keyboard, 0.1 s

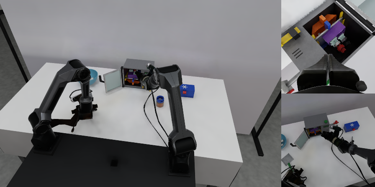R 5 747 1023, -23 45 86, -73 -67 15, 0. L -339 861 882, -29 56 78, -94 1 -35, 38. Camera 888, 0 65 76, 100 0 0

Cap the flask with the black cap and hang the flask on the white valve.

L> d1 r2 s1
